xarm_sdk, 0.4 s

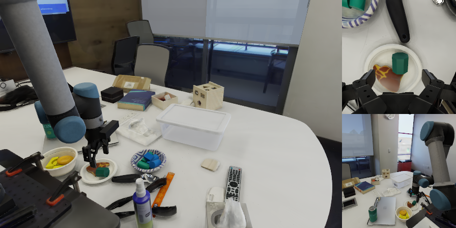R 383 -19 91, -1 0 -100, -97 -25 1, 80. Camera -69 -619 641, 76 46 -46, 51 -86 -2
arm.set_servo_cartesian([382.6, -18.7, 91.0, 179.6, 0.0, -75.7])
arm.set_gripper_position(800)

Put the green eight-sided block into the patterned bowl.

arm.set_servo_cartesian([380.4, -20.9, 83.4, 179.8, -0.2, -76.4])
arm.set_gripper_position(799)
